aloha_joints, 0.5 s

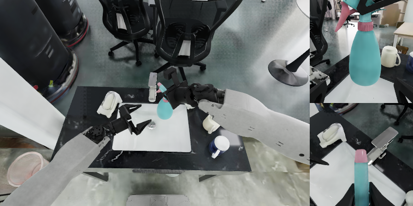R joints -40 -45 62 118 -74 -43 -28, 534 2 295, 55 51 -66, 68 -73 -1, 20. L joints -4 44 -30 -104 34 -10 27, 483 94 207, 51 -86 -5, -86 -51 0, 88. Torso joints -101. Base. Head 0 58. Camera 158 59 814, 53 -2 -85, 0 -100 2
[-0.065, 0.768, -0.517, -1.813, 0.599, -0.174, 0.478, 0.98, -0.691, -0.789, 1.091, 2.067, -1.284, -0.754, -0.492, 0.22, -0.101, 0.000, 0.000, 0.000, 0.000, 1.019]

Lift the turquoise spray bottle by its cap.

[-0.065, 0.768, -0.517, -1.813, 0.599, -0.174, 0.478, 1.00, -0.731, -0.795, 1.125, 2.072, -1.295, -0.731, -0.506, 0.00, -0.101, 0.000, 0.000, 0.001, 0.000, 1.018]
